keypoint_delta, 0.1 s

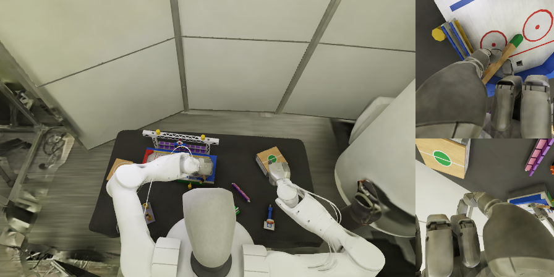R 334 1105 530, 9 87 49, -14 50 -85, 0, tips -41 -88 188, -40 -90 189, -28 -73 99, -8 -77 94, 10 -84 84. L -5 1249 578, -10 93 34, 95 0 30, 8, tips -44 84 189, -44 100 187, -28 77 99, -7 79 94, 11 85 83. Camera 1320, 2 84 54, 100 -2 0

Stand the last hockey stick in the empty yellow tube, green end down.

R500500500500500500500500500i500500500r500500500 L500500500492500498508500503r500500500
